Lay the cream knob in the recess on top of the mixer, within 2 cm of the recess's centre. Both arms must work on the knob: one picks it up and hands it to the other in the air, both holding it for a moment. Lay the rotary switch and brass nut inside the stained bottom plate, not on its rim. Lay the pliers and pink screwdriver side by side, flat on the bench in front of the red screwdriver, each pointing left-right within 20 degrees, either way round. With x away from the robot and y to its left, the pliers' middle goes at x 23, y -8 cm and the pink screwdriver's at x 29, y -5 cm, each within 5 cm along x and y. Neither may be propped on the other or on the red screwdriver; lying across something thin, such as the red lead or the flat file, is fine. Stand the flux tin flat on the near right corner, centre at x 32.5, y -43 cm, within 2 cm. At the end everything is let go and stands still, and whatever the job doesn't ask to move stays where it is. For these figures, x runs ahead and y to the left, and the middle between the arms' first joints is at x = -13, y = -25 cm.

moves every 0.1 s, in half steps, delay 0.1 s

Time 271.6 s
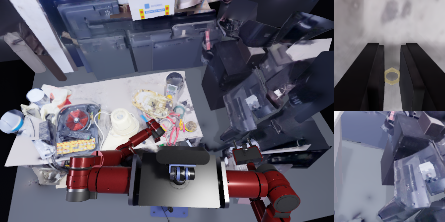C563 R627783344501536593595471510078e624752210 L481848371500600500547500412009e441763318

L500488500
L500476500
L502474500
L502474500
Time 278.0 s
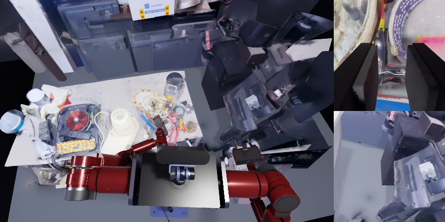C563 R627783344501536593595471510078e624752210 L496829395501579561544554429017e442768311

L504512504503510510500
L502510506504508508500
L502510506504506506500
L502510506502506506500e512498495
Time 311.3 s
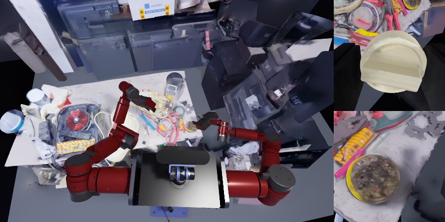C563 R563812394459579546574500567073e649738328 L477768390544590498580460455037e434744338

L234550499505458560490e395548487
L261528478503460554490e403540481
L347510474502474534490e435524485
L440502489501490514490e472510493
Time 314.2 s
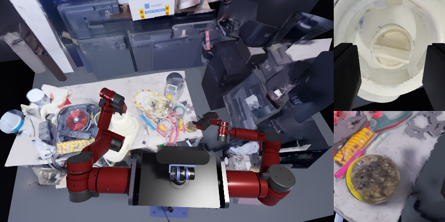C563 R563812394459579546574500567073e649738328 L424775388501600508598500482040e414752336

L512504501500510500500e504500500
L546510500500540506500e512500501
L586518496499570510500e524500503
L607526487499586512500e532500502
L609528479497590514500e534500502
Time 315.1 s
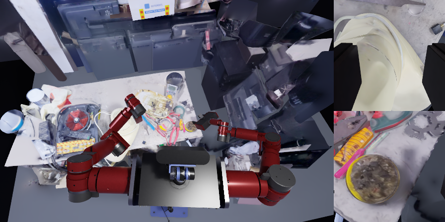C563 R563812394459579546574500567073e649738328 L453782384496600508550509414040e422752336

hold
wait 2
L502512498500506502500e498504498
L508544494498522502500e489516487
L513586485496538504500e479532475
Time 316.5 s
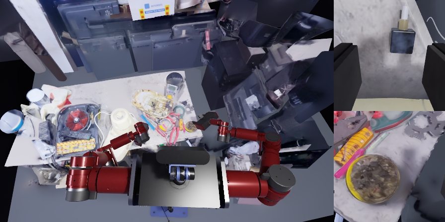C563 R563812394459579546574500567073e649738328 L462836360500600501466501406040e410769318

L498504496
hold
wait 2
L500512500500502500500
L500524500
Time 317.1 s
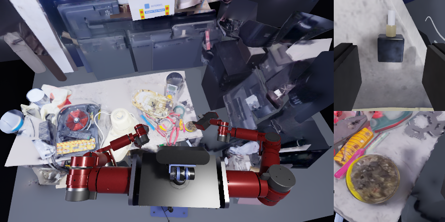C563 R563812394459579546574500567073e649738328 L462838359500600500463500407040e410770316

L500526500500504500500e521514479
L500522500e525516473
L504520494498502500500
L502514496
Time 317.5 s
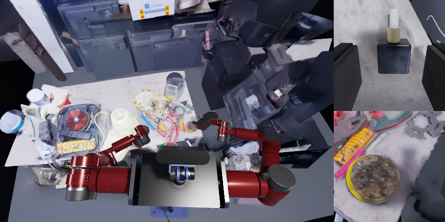C563 R563812394459579546574500567073e649738328 L462843359500600500461500408040e412772313

L502510500
L500512500e517508485
L500506500500500500460e517510481
L504502496498500500460
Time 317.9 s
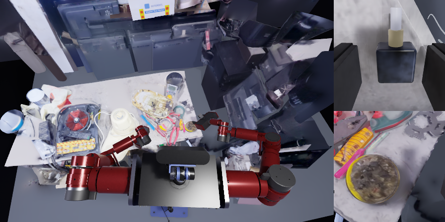C563 R563812394459579546574500567073e649738328 L462846359500600500460500408031e414773312

L500500498500500500478
L500500500500500500480
L500502500500500500480
L500500500500500500480e504504492
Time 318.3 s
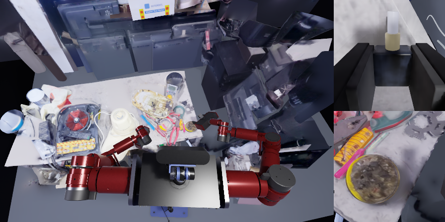C563 R563812394459579546574500567073e649738328 L462846359500600500460500408021e415774311

L500488498
L502478498
L500474502
L498472502
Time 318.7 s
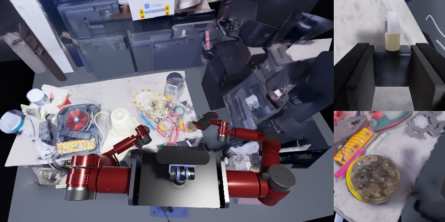C563 R563812394459579546574500567073e649738328 L462843358500600500460500408021e416774310

L500472502
L500486502e508504492
Le508504490
hold
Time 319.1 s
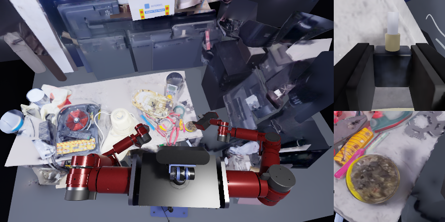C563 R563812394459579546574500567073e649738328 L462838359500600500460500408021e416774310

hold
hold
L502498506502496498490e502500498
L511496523504484494490e506498502
L520494547508470490490e516494509
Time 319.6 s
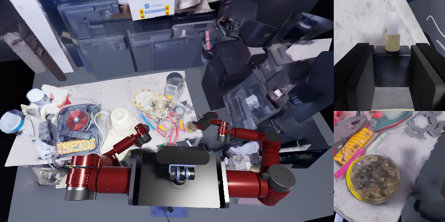C563 R563812394459579546574500567073e649738328 L463838360501600501463501407021e417774310

L527490569513458487490e521492513
L532484582513448481490e525488515
L535478594513442477490e531486518
L537474600513438473490e535484520
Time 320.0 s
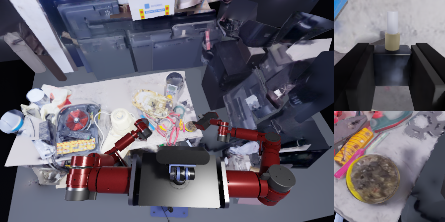C563 R563812394459579546574500567073e649738328 L469836376511599512499513401021e421772313

L539470602512436469490e535482520
L535468598510436468490e537480520
L533464592508438466490e537478518
L534464584506442464490e535478516
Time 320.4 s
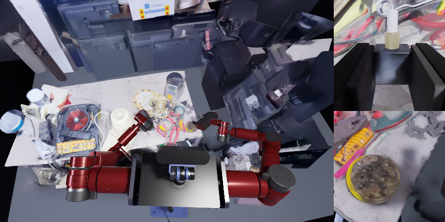C563 R563812394459579546574500567073e649738328 L477829398524592530550515415021e429768317

L530468574504448466490e533478516
L527472559502458470490e529480513
L524476545499466474490e523484511
L516480533499474480490e518488507
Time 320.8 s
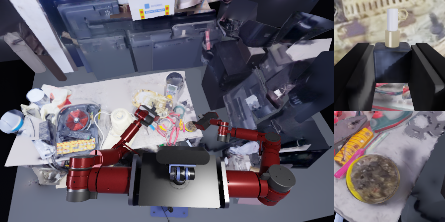C563 R563812394459579546574500567073e649738328 L483823413532584543580500440021e435764320

L509488518501486490490e512494503
L504496504e504498500
hold
hold
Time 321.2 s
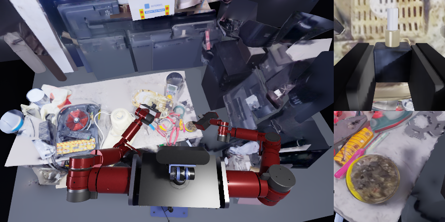C563 R563812394459579546574500567073e649738328 L485821417534582546585494448021e437762321

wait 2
L501508510
L503514520
L501514524
L501514524
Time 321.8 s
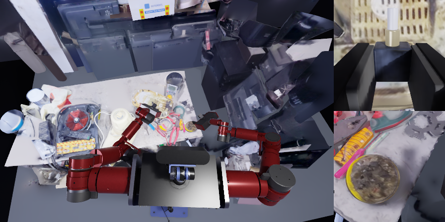C563 R563812394459579546574500567073e649738328 L485823419534582546585494448021e437760323

L501508516
L499510510
L501520512
L501524512
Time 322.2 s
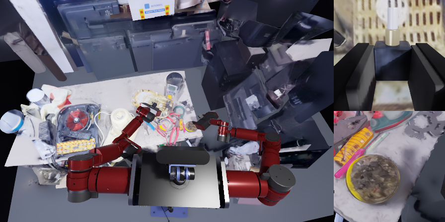C563 R563812394459579546574500567073e649738328 L486826422534582546585494448021e437756328

L499520512
L500514508
L500508502
L502502500500500500514
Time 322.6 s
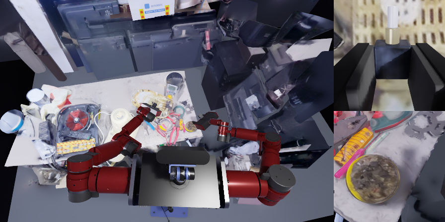C563 R563812394459579546574500567073e649738328 L486830424534582546585494448021e438752331

L500500500500500500510
hold
hold
L500490494
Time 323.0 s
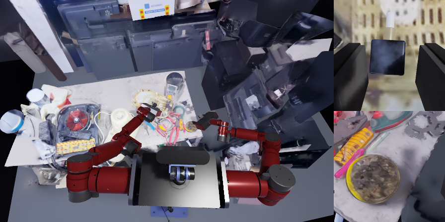C563 R563812394459579546574500567073e649738328 L486830424534582546585494448031e438752331

L499480488
L499480486
L499484488
L499486484
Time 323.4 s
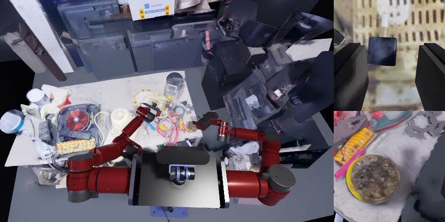C563 R563812394459579546574500567073e649738328 L486826422534582546585494448031e437757327

L499486478
L499488476e487526477
L497488476e487524479
L495496486
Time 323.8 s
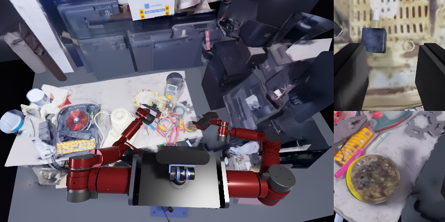C563 R563812394459579546574500567073e649738328 L485823418534582546585494448031e436761323

L500492496
L500484500
L500490500
hold
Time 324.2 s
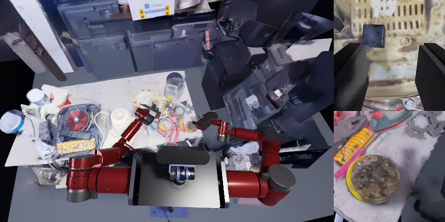C563 R563812394459579546574500567073e649738328 L485821417534582546585494448031e436763321

hold
hold
L511502489498500502500e502502496
L530508459494496506500e509508488
L543510440492492510500e513514479
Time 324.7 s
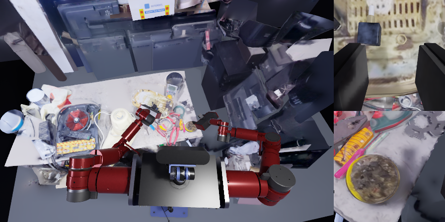C563 R563812394459579546574500567073e649738328 L487821414532583545586494449031e436763320

L537508450496494508500e511510483
L517502479e504506490
L502502496
hold
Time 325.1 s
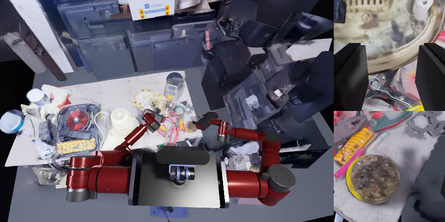C563 R563812394459579546574500567073e649738328 L492823406527586544588497452031e438765317

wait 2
L504502494e500500498
L513512483498498502500e504504494
L524522467498494504500e509506488
L536528452500492504500e511510483
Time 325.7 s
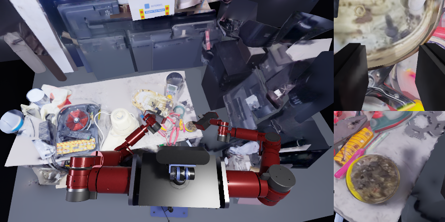C563 R563812394459579546574500567073e649738328 L494824404525586544589497454031e438766316

L547532440500492506500e513512479
L553532435502492504500e515510477
L556526431504492502500e515512473
L556522429504494500500e515510471
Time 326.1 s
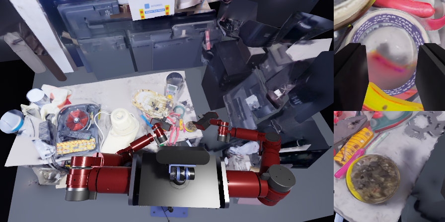C563 R563812394459579546574500567073e649738328 L504830391519586547592501461031e441768312

L557514435506496496500e515510473
L549510442506496496500e513508477
L538506456504496496500e511504483
L523502473e506502490
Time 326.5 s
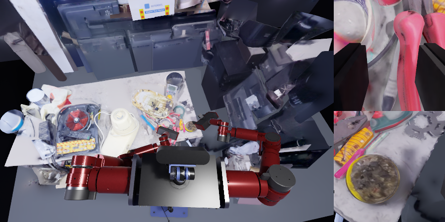C563 R563812394459579546574500567073e649738328 L515833379519584551594500465031e444770307

L509502488e500502496
hold
hold
hold
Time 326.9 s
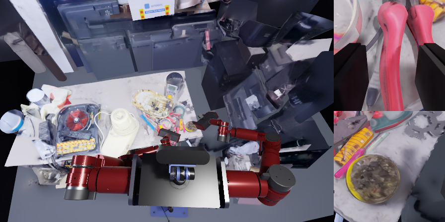C563 R563812394459579546574500567073e649738328 L517833376519583552594500465031e445769306

hold
L498512500496500502500
L498524500488500505500
L500520502488500505500
L502518502490500503500e530484498
L500522500488500505500e532480500
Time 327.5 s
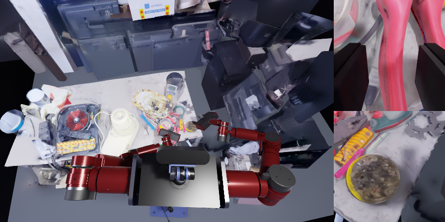C563 R563812394459579546574500567073e649738328 L517838376517588545594500465031e448767308

L502522496486498503500
L502512504
L500508504
L500504500500500500469
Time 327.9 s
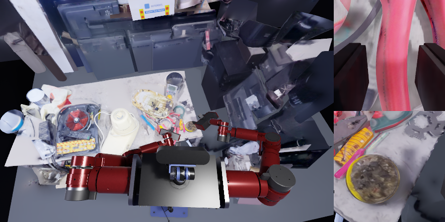C563 R563812394459579546574500567073e649738328 L517842376515591539594500465031e453764309

L500500500500500500469
L500500500500500500480
L500500500500500500480
L500500500500500500480
hold
L500488500
L500476500
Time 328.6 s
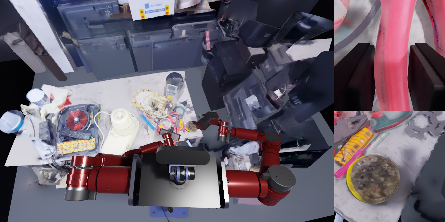C563 R563812394459579546574500567073e649738328 L517842376514591539594500465020e453764309

L500474500
L500480500
L502480500
L500476500
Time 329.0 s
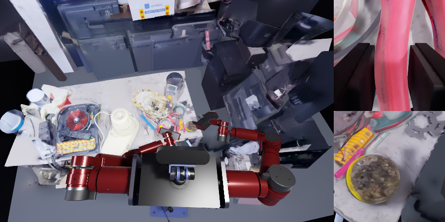C563 R563812394459579546574500567073e649738328 L517837376514591539594500465020e452764309

L500472500
L502478500
L502492500
hold
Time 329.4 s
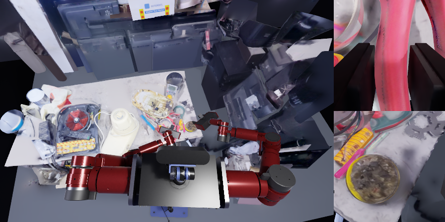C563 R563812394459579546574500567073e649738328 L517832376514591539594500465020e452765308

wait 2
L488500497502510500490
L476500497502518500490
L470504495500520502490
L476502497500516502490
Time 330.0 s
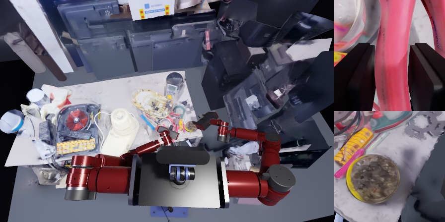C563 R563812394459579546574500567073e649738328 L514832376518591538590500457020e447768307

L476502499502514500490
L474500497502518500490e475518483
L470502495502520502490e477518483
L478502495500514500490
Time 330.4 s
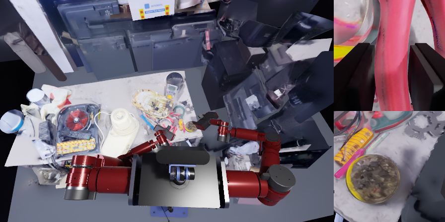C563 R563812394459579546574500567073e649738328 L509831375523590537583502444020e441771305

L476502497500514502490
L472502497502518502490
L470502498502520500490e474512491
L476502499500514500490e485508487
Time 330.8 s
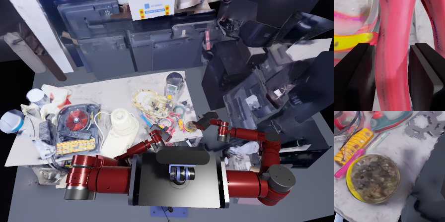C563 R563812394459579546574500567073e649738328 L503831374527590534575503434020e435774305

L478500495500512500490
L474500497502518502490
L470502497502520502490
L476500499500516502490
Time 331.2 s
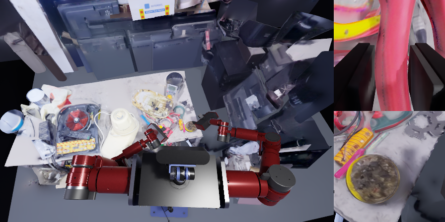C563 R563812394459579546574500567073e649738328 L499832373531590530565503424020e429775304

L476500499500514502490
L474500499502518500490e476504497
L470502498502520500490e472504497
L476502497500514500490
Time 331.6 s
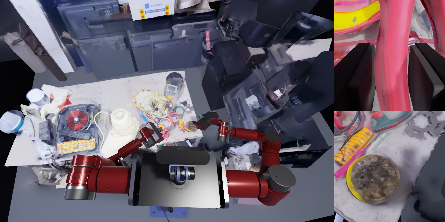C563 R563812394459579546574500567073e649738328 L493831372534590527554504416020e423776305

L476500499502514502490
L472500497502518502490
L470500497502520502490
L476500501502516502490
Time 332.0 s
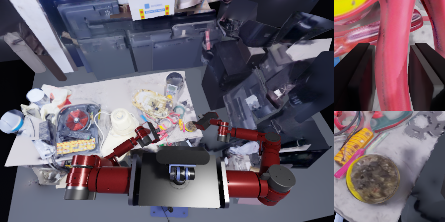C563 R563812394459579546574500567073e649738328 L488832371537590522542505410020e417776306

L476500501500514502490
L472500499500518500490
L470500498502520500490
L474500499502514502490
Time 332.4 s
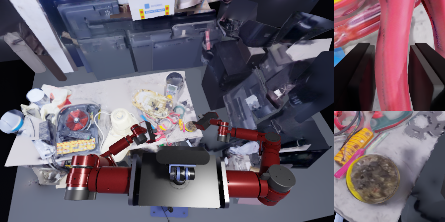C563 R563812394459579546574500567073e649738328 L483832370540590517529506405020e410775308

L476500499502514502490
L474500499502518502490
L470500498502520502490
L476498499500516500490
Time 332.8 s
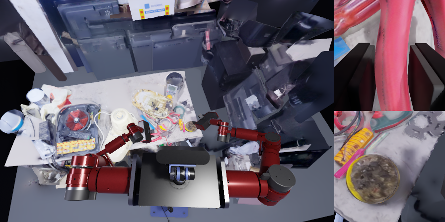C563 R563812394459579546574500567073e649738328 L478832369541590513516507402020e404773310

L474500501500514500490
L472500499502518502490
L470500498502518502490
L478500499502514500490
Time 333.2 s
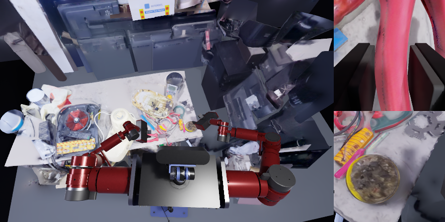C563 R563812394459579546574500567073e649738328 L473832369542591508503507400020e398770313

L478506501502512502490
L476512499500516502490
L476512499500516500490
L484518501502508500490
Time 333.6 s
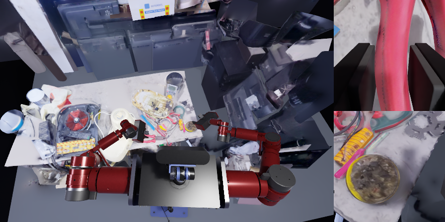C563 R563812394459579546574500567073e649738328 L468833368542591503490508401020e395768314

L492526500
L496526498
L498524500
L500520500500502502490
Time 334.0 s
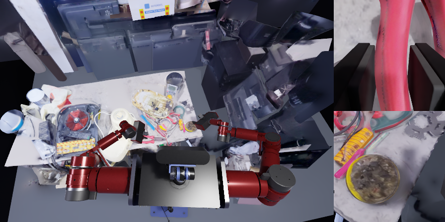C563 R563812394459579546574500567073e649738328 L466838368542591503488509401020e394768314

L500516498
L500512500
L500506500500500500514
L500500500500500500514
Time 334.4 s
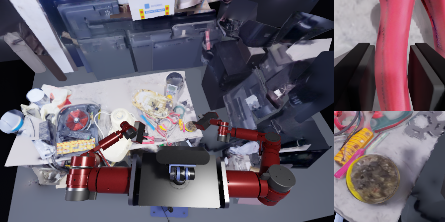C563 R563812394459579546574500567073e649738328 L466841368541591503487509401023e395769314

L500500500500500500508
hold
L500488500
L500476500
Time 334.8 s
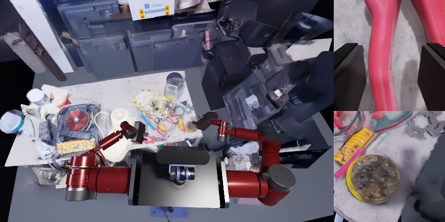C563 R563812394459579546574500567073e649738328 L467841368541591503487509401034e395769314

L498474502
L498474502
L500474500
L500474500
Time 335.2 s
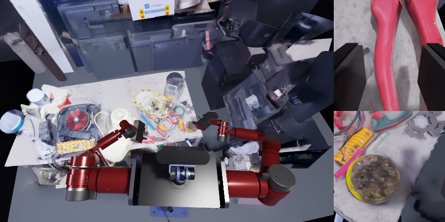C563 R563812394459579546574500567073e649738328 L467835368541591503487509401034e394768315

L500486502
hold
hold
hold
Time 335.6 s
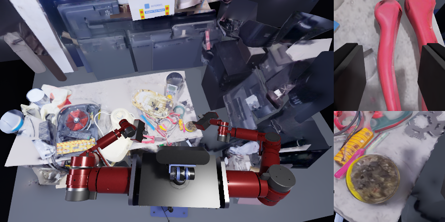C563 R563812394459579546574500567073e648738328 L467833368541591503487509401034e393767315

R496510502e494502504
R484530505498500500500e476508507
R469554510496500500500e453518512
R457570514e433526513
R451572514e423528510
